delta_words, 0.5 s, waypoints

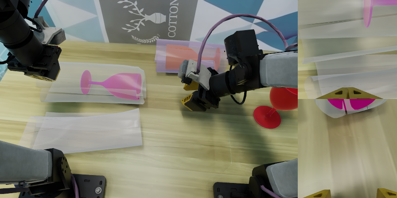R 92 488 333, -68 69 23, 24 -8 97, 39. L -254 394 328, 2 100 8, 99 -1 -16, 0. Camera 551, -3 84 55, 100 3 0

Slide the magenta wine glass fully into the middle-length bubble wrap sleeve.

R right 71 up 34 near 27 tipnear 5 ccw 3 tipright 23 open 21 L right 84 down 24 near 37 tipaway 3 ccw 3
